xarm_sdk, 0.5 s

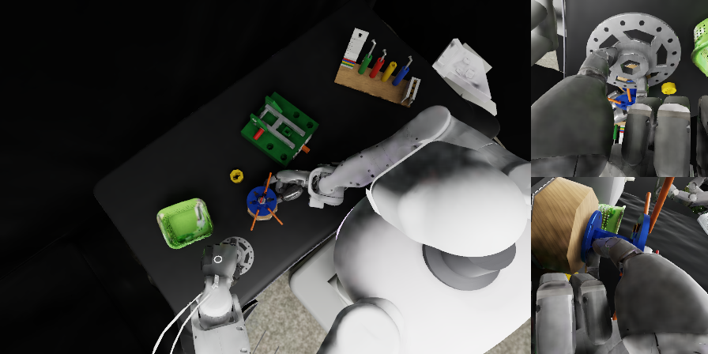R 353 172 62, -8 94 -34, -88 10 47, 0, tips -36 -92 188, -35 -96 188, -22 -78 94, -2 -80 88, 17 -86 79. L 264 351 144, 1 -3 -100, 94 -34 2, 39, tips -54 73 192, -54 125 193, -27 82 91, -7 83 86, 12 89 76. Camera 222 258 1208, 16 -11 -98, -59 -81 -1
right.set_servo_cartesian([353.1, 171.9, 61.7, 126.2, 54.8, -144.4])
right.set_gripper_position(0)
right.move_thumb(-35.8, -92.4, 188.0)
right.move_index(-35.4, -96.3, 188.0)
right.move_middle(-22.4, -78.3, 94.1)
right.move_ring(-2.3, -79.9, 88.4)
right.move_little(16.7, -85.5, 78.7)
left.set_servo_cartesian([263.9, 351.1, 143.5, 178.9, 1.2, 69.8])
left.set_gripper_position(348)
left.move_thumb(-53.7, 73.2, 191.6)
left.move_index(-54.4, 125.2, 192.9)
left.move_middle(-27.3, 82.0, 91.0)
left.move_ring(-7.3, 83.3, 86.2)
left.move_little(12.1, 88.7, 76.0)

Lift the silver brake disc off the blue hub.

right.set_servo_cartesian([353.3, 171.9, 61.8, 126.2, 54.8, -144.4])
right.move_thumb(-35.8, -92.2, 188.1)
left.set_servo_cartesian([257.0, 345.2, 41.7, 179.6, 0.4, 68.9])
left.set_gripper_position(0)
left.move_thumb(-53.7, 73.0, 191.6)
